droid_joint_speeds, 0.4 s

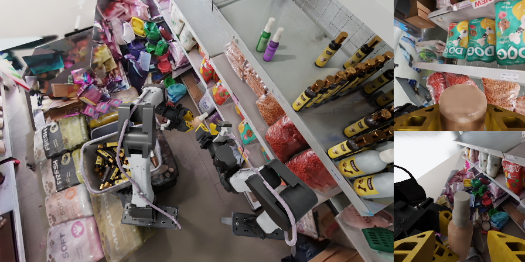R joints 41 102 23 71 18 31, 343 24 -181, 91 39 -12, 29 -82 -49, 45. L joints 3 133 94 -70 56 -80, 379 89 -252, -14 -83 -54, 98 -5 -18, 33. Camera 17 46 524, 39 2 -92, 9 -100 2

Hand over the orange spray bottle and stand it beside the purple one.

[-0.03, 0.22, 0.18, 0.10, 0.01, 0.06, 0.53, 0.00, 0.00, 0.00, 0.00, 0.00, 0.00, 1.00]
